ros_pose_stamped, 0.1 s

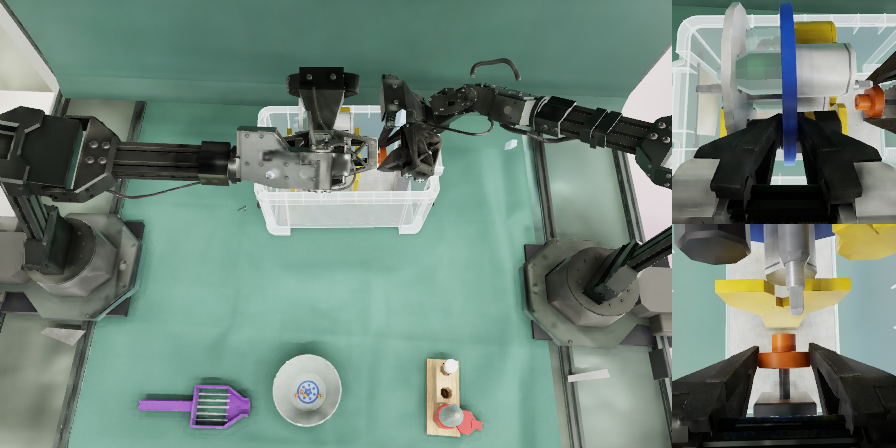R 196 -80 141, -4 60 -80, 100 8 1, 38. L 155 18 238, 66 3 -75, 6 -100 2, 9. Camera -281 -12 924, 40 1 -92, 5 -100 1
right_pose: {position: {x: 0.1962, y: -0.0799, z: 0.1411}, orientation: {x: -0.642, y: -0.698, z: -0.218, w: 0.229}}
right_gripper: {position: 0.0380}
left_pose: {position: {x: 0.1547, y: 0.0180, z: 0.2383}, orientation: {x: -0.934, y: -0.033, z: -0.356, w: 0.002}}
left_gripper: {position: 0.0088}

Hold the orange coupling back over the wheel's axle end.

right_pose: {position: {x: 0.1971, y: -0.0857, z: 0.1372}, orientation: {x: -0.645, y: -0.699, z: -0.210, w: 0.226}}
right_gripper: {position: 0.0000}
left_pose: {position: {x: 0.1498, y: 0.0192, z: 0.2311}, orientation: {x: -0.934, y: -0.025, z: -0.356, w: 0.008}}
left_gripper: {position: 0.0000}
